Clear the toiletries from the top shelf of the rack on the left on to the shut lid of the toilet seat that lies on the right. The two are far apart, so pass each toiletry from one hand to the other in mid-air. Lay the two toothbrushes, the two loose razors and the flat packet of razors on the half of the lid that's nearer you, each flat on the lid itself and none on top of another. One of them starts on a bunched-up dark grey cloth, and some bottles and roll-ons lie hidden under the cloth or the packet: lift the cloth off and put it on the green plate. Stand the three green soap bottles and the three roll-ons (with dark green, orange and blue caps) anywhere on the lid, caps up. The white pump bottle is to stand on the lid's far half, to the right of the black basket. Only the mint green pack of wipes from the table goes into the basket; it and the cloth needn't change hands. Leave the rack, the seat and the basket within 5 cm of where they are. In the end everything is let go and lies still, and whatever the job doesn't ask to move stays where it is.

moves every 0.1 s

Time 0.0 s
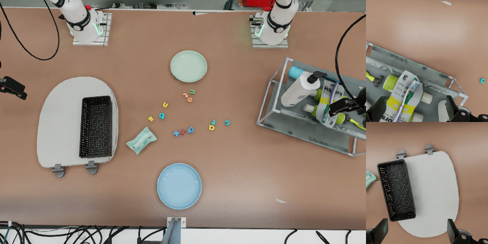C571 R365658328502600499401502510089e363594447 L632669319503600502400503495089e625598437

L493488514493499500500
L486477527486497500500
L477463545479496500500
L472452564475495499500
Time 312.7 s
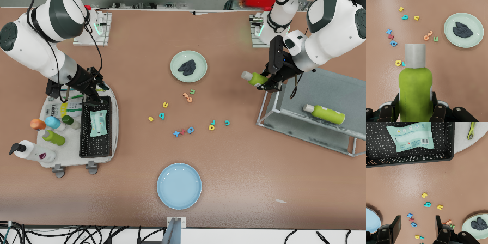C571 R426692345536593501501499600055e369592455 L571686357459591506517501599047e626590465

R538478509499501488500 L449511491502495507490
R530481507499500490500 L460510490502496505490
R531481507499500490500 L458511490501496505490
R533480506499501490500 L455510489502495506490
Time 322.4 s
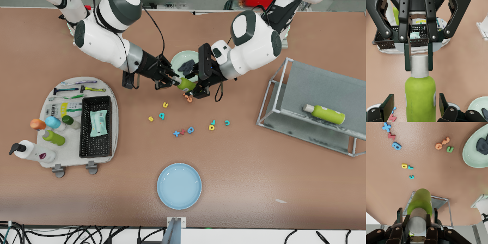C571 R494681356570571501500498600027e380597446 L502691356429570500501500600070e605596449

R500490499 L504507502
R499495501 L502503501
R498498502
R498500502
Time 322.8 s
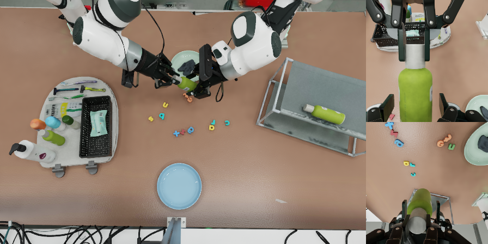C571 R495679356571571500500500600027e380597447 L503693357429571501501499600070e605596449

R485509502 L511491498
R472516501 L523482498499501499500
R469517501 L525479498
R462514496500500502490 L536480500500502497500
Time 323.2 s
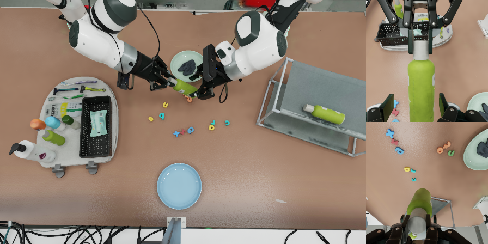C571 R489683355570572500502498600027e379596447 L507690354430571500500501600070e607596450

R459510492499499503490 L544485502501503495500
R456508489499498505490 L550490502501504493500
R453507486499497507490 L553493501501504492500
R451507484499497509490 L553495500501504492500
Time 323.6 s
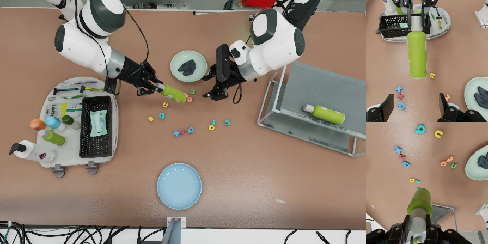C571 R477685350566575499503499600027e376595448 L520688352434575501503501600070e611594452

R451507482499497509490 L552497500501504492500
R465505488500498507490 L537497502501504494500
R467504488501498507490 L537497502501504494500
R466503486501498508490 L539498502500504493500
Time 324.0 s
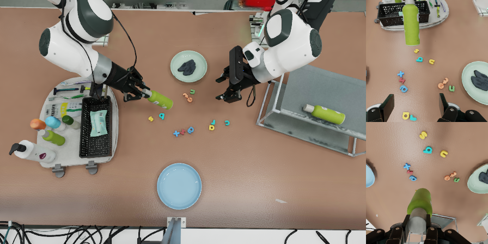C571 R465687345561579499503500600027e374595448 L532689350440580503506501600070e614593453

R461503482501498509490 L545498500500505492500
R470502485501498507490 L536496501500504494500
R468503483501498507490 L538495501500504494500
R466504481501498508490 L540495500500505493500
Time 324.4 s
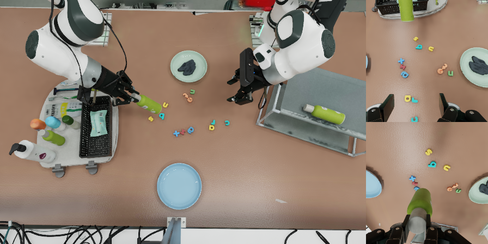C571 R455688341555583499502500600027e373595447 L544689348445584504508500600070e616593453

R461506478501498509490 L545496499499505492500
R471506482501499507490 L535495500499505495500
R470507480502499507490 L536494499499505495500
R468509478502498508490 L539495498499506494500
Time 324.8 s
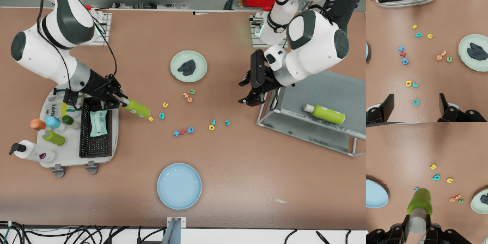C571 R444688336549587498503500600027e372595446 L555690347451587505511500599070e618592454

R463511474502498509490 L545496497499506492500
R472510477502498507490 L535495498499506494500
R470511475502498507490 L536494497499506494506
R468512475502498508490 L538494496499506494506
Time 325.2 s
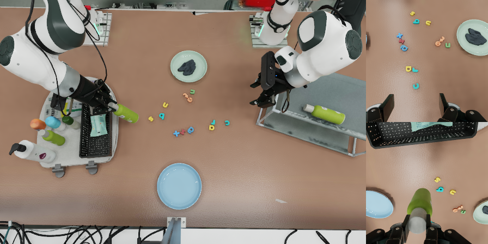C571 R434688331543590498503500600027e371596444 L566690345457590506513500599073e620592454

R462512472502498509490 L545494495499507493506
R472511477502499507490 L535494496499506495500
R470511476502499508490 L537494496499506494500
R468511475502498509490 L538494495499506493500
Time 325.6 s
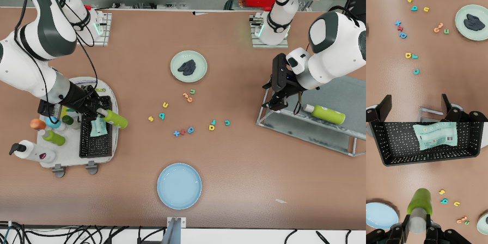C571 R424689326536593498503501600027e370597441 L577691343463593506516500599076e621592454

R462512473502498510490 L544495494498506492500
R471511477502498507490 L534494496499506495500
R469512476502498507490 L536494496499506494500
R466512475502498508490 L539495496499506493500
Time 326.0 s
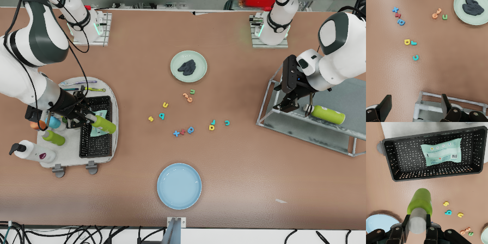C571 R414690321530595499503500600027e369599437 L588691342469595506519501598076e622592454

R460513472502498510490 L545495494499507492500
R470511477502498508490 L534494495499506494500
R468512476502498508490 L536495494499506494500
R466513475502498509490 L539496493499506493500
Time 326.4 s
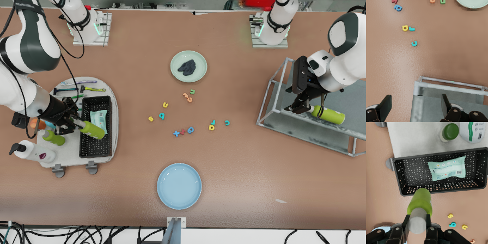C571 R404691315523597499503501600027e368601433 L599691340475597505522501597076e623592453

R460513472502498510490 L545497492499506492500
R469512477502498508490 L535496494499505494500
R468513476502498508490 L537497493499506494500
R466513475502497509490 L539498492499506493500
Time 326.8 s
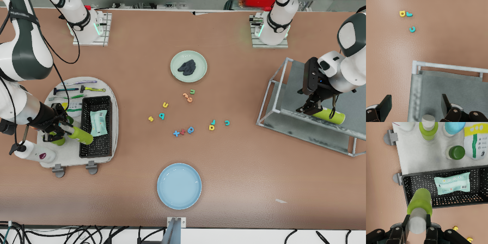C571 R395692310516599499504501600027e368604429 L610691338481598503525502597076e624592453

R460514472502497510490 L545498491499507492500
R469513477502497508490 L535498492499505494500
R467516476502497508490 L537498490499505493500
R465518475502497509490 L540499488499506492500
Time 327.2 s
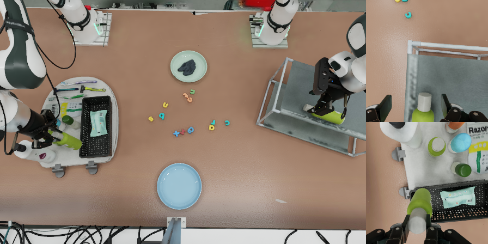C571 R385693305509600499505501600027e367607425 L621691338487599503528501596076e625592453

R462520475502496509490 L543500486499506492500
R469518478502496508490 L536500487499505493500
R479524483502496506490 L533501486499505494500
R488528488502495505490 L529502487498505494500
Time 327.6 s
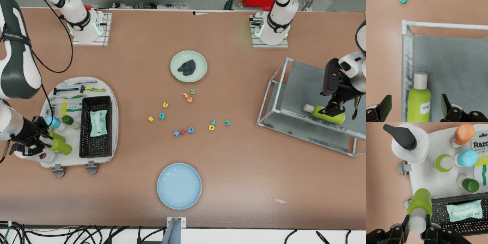C571 R377697300504600499506501600027e366610420 L631690336492600502531501595076e626592453

R493530491502495504490 L526502486498505494500
R494529492502495503490 L524501487499505494500
R494526491501495503490 L521501488499504495500
R494523491500495503490 L518500489499504496500
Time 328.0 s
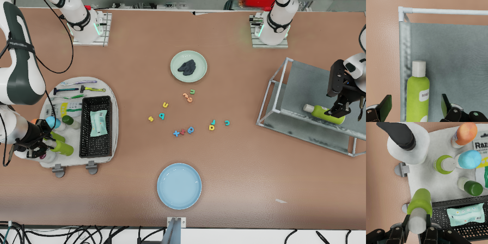C571 R376702300503600501506499600027e366612418 L636691335495600501532501595076e626593452

R493521492500495503490 L517500489499504496500
R493521493500495503490 L517500489499504496500
R493521494500495503490 L516500489499504496500
R494521494500495503490 L516501489499503496500
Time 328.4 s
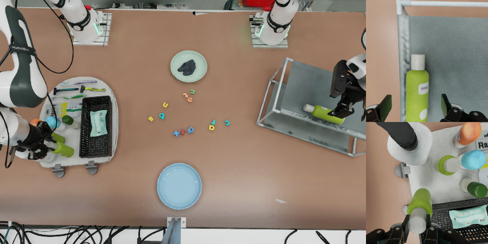C571 R376705299503600500506500600027e366613417 L639691335497600500533501594076e627593452

R494519495501495503490 L513501490500503496500
R494517496501494503490 L510501491500503497500
R495514496501494503490 L508500491500503497500
R495512496500495503490 L507500491500503497500
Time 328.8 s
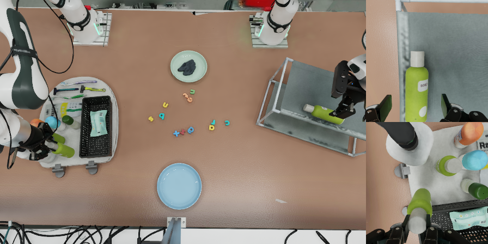C571 R376706299503600501506499600027e366614417 L641691334497600500534501594076e627593451

R495512496500495503490 L507500491500503497500
R495512496500495503490 L507500492500503498500
R496511497500496502490 L506500492
R498508497500497501490 L504500495
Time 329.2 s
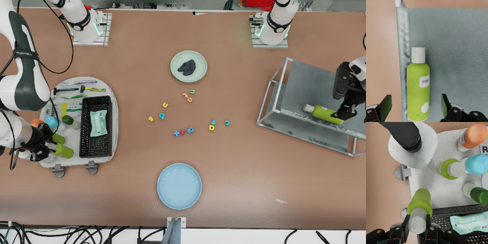C571 R374709298501600501503499600027e366614416 L642691333499600500536501593076e626593450

R499504498 L502500497
hold
R501497499 L499499501
R501496499 L498499503
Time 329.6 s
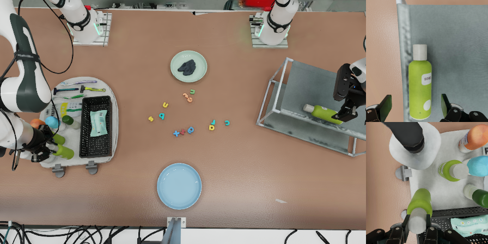C571 R374710298501600500501500600027e367615415 L643691331500600500536500593076e626594449

R501497499 L498499503
L498499503
L498499503
L498499503
R500501502 L498499503
R500501502 L498499503
R500501502 L498499503
L499499503
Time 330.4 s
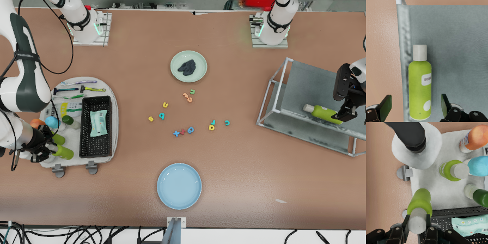C571 R374709297501600500501500600027e367615415 L643691332500600500536500593076e626594449

L499499502
L500499502
L500499502
L499499502
L499499502
L499499502
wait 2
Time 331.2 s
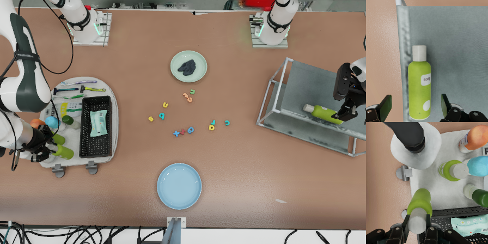C571 R374709298501600500501500600027e367615415 L643691332499600500536500593076e626593449

hold
hold
hold
hold
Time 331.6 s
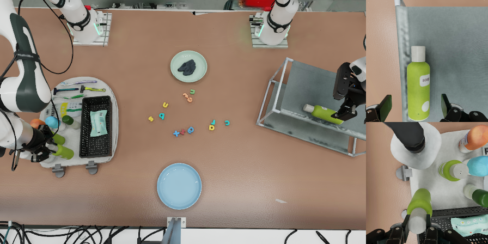C571 R374709298501600501501499600027e367615415 L642691333499600500536500593076e626593449

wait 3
R502508500 L500513498
R503514500 L500523499
R503518500 L501531498
R503516499 L501526496
R503514498 L501525494
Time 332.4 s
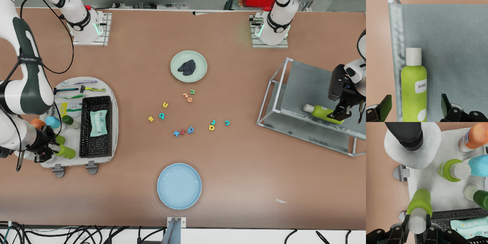C571 R374714298501600502501498600027e367616414 L642697335499600500536500593076e626593449

R503511498 L501523492
R502509498 L501522490
R502508498 L501522490
R502508498 L501520489
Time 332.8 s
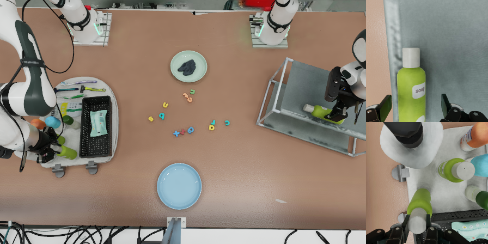C571 R375716298500600502501498600027e367617414 L643701335500600500536500593076e626594448

R502507498 L500519489
R502507498 L500518489
R502507498 L500518490
R502506498 L499516490
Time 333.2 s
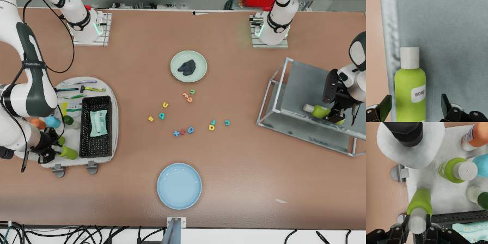C571 R374718298500600502501498600027e367617413 L643704335500600500536499593076e626594447

R502504498 L499514490
R502503498 L499511490
R502501498 L499509490
R502501498 L499508489
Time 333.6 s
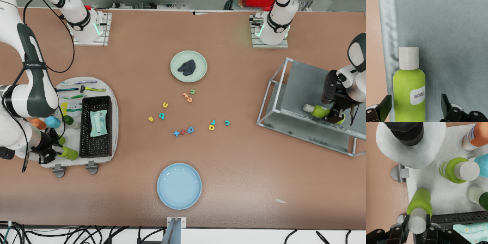C571 R375719298500600501501499600027e367618413 L643705335501600500536499593076e626594447

R502501499 L499508489
R502500500 L499508490
R502500501500501500518 L499506492500500501460
R501499501500501500518 L500502494500500500460
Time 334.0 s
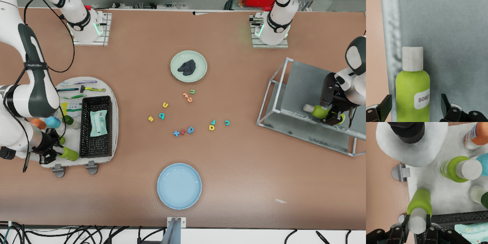C571 R375719297500600501502499600030e367618413 L642708333500600500536500593067e625595445

R501499501500500500518 L501499495500500500460
R500499501500500500512 L501497497500500500460
L501498500500500500460
L501497501500500500460
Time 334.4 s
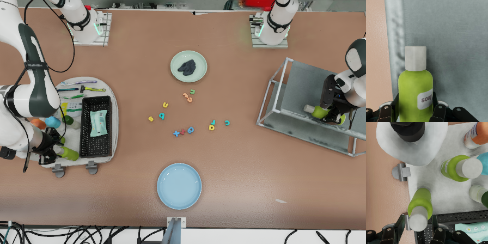C571 R375719297501600500502500600045e367618413 L643708332500600500536500593047e625595443

L500497502500500500460
L500497502
L500497502
L499497502
L499497502
L500498503
L500498503
L500498503
L500498503
L500498503
L500498502
L500498502
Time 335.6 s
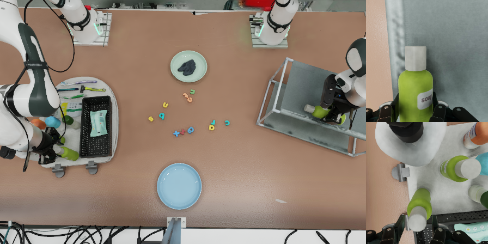C571 R375719298500600500502500600045e367617413 L643707332500600500536500593047e625595444

L500499502
hold
hold
hold
hold
L501501501
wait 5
R501485500 L497483501
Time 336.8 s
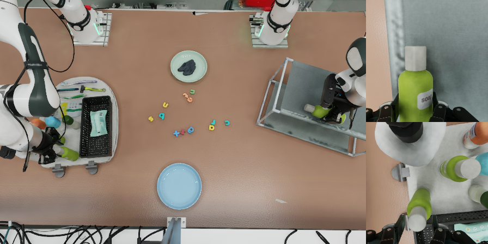C571 R375719298500600501502499600045e367617414 L642707332500600500536500593047e625595444

R503469501 L494466501500500501490
R512463506500500497500 L479464504501499503490
R522462509500500495500 L467468505502497505490
R530467513500500493500 L456477506502496506490
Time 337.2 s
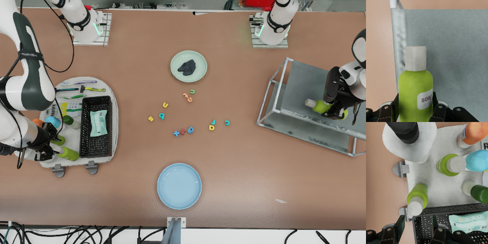C571 R378709300502600501501499600045e368614417 L638698334497600501536501593047e626594449

R525480510500500494500 L463489503502496505490
R528487513500500494500 L458495502503495506490
R530491516500501493500 L454498503503494508490
R536490519500501492500 L448498504503494509490
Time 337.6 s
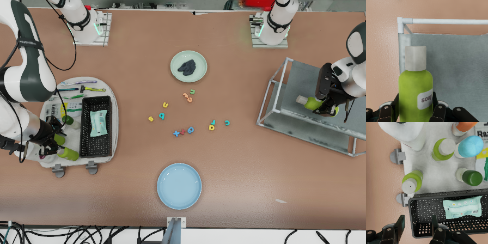C571 R386704304508600501500499600045e368610420 L627696336493600503534500594047e625593451

R529491515499501493500 L457497502502495508490
R530489515499502493500 L455496504502495508490
R532488515498502492500 L452496505503494509490
R536487516498502491500 L447496507503493510490
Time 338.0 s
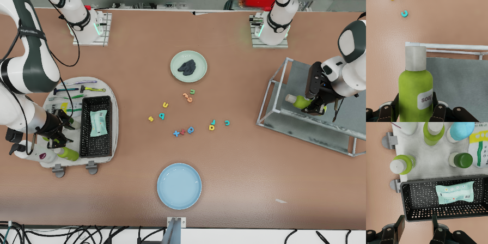C571 R395701309514599502500498600045e369607425 L616696338487599504531500595047e624593451

R528490512498502493500 L456497506502494508490
R529489513498502493500 L455497506502495508490
R531488513498502492500 L453498508503494509490
R536486515498502491500 L447498509503494510490
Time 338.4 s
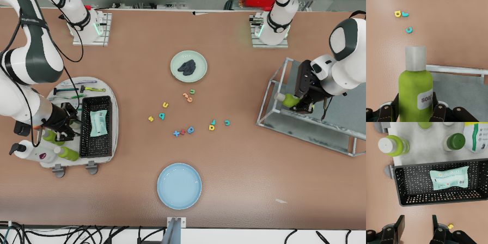C571 R403698314521598502500498600045e369604429 L604695339481598505529500596047e623593452

R528489511498502493500 L457498507503494508490
R529488512498502493500 L455498508503494508490
R531487513498502493500 L453498508503494509490
R536486515498502492500 L447498509503494510490
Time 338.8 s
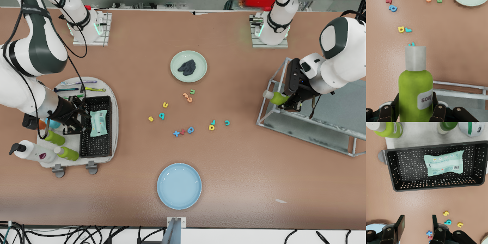C571 R412694319527596502500498600045e370601433 L593695341475596507526500597047e622593452

R529488511498502494500 L457498507502494509490
R530488511498502493500 L455499507502494509490
R531487512498502492500 L453499507502493509490
R535485514498502491500 L448499507502493510490
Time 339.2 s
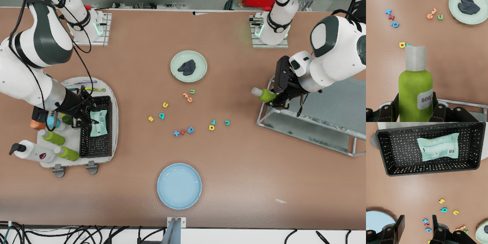C571 R421691324533594502500498600045e370599437 L581694344468594509524499597047e620593452

R527488510498502493500 L457499504501494508490
R528487511498502493511 L455499503501493508490
R531486512498502493511 L453499503501493509490
R535484514498502492511 L448499504501492510490
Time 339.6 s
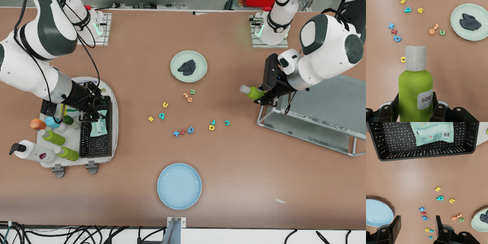C571 R429688329539592502500498600056e371597441 L569694346462592509521499598047e619593453

R528487510498502494500 L458500503501493508490
R529486510498502493500 L456501503501493508490
R531485511498502492500 L454501503501493509490
R535484513498502491500 L448500504501492510490
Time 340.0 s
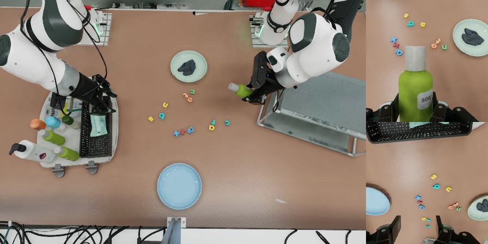C571 R438684334545589502500498600056e371596444 L558693348456589508518500598047e618593453

R527487509498502493500 L458501502501493508490
R528487510498502494500 L456502502502493508490
R530485511498502493500 L454502502502493508490
R535483513498502492500 L448502502502492509490
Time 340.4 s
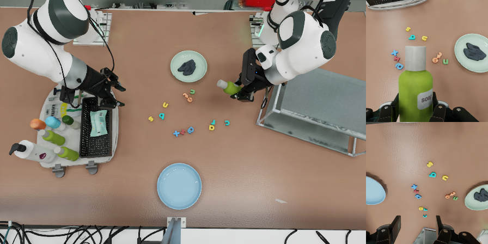C571 R447681339550586502500498600056e372595447 L546692351450586507515501599047e616593454

R528486510498502493500 L457503500502493508490
R528486510498502493500 L455505499502493508490
R530485511498502493500 L454506498502492508490
R534483513498502492500 L448506498502492509490
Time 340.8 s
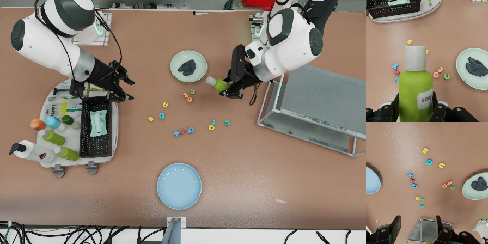C571 R454678343555583502500498600056e372594450 L537691353445583506513501599047e615593454

R528486509498502493500 L457507497502493507490
R528485510498502493500 L455508498503493508490
R529484510498502492500 L453507497503492508490
R534482512498502492500 L447506497503492509490
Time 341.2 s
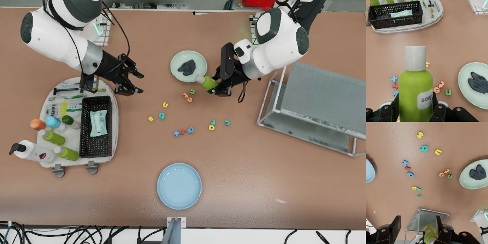C571 R464674348561579502500497600056e373593453 L524691356438579505509502600047e613593453

R527485509498502493500 L456507496502493507490
R529486510497502493500 L453506496502493508490
R530486510498502493500 L451505495503493508490
R531486510498502493500 L449504494503493509490
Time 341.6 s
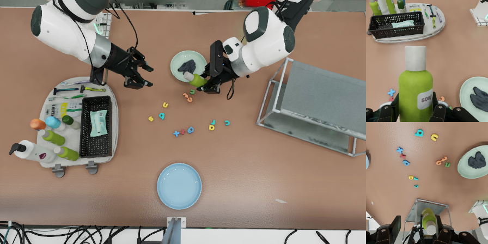C571 R473670353566575502500497600056e373593455 L513691359434575503506501600047e610594452

R527487509498501493500 L453505493502494508490
R525493504498501495500 L465506490502495506490
R521499501498501496500 L477507488502495504490
R519503498497501497500 L485506486501496503490
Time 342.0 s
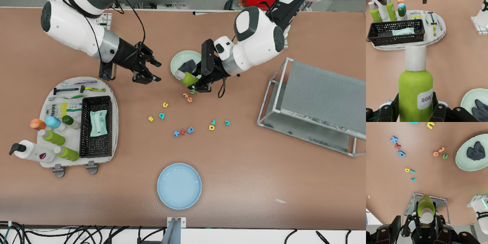C571 R479669357568573502500498600056e374593456 L506692360431572502504501600047e608595451

R518504496498502497500 L488505486501496503490
R517505494498501497500 L488505486501496503490
R516504492498501497500 L488505487502496503490
R516504491498501497500 L489506489501497502490
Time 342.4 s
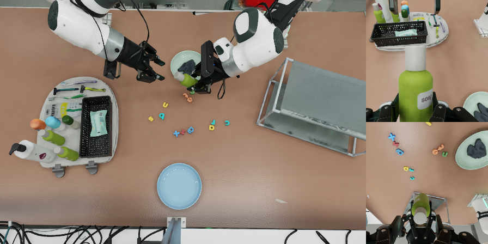C571 R482670358569573501501498600056e375593456 L504692358430571501502500600047e607595450

R517505490498501497500 L492505492
R517505490499501497500 L495503495
R516504490499500497500 L499500498
R513502489499500497500 L501498500
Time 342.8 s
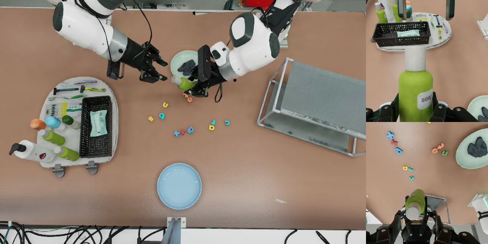C571 R484672359569572501501498600056e375593456 L502694356429571501500500600047e605597447

R511500488498501497500 L503497502
R511499487498501497500 L503497503
R510498488498500497500 L503498503
R509499490499500497500 L502498503
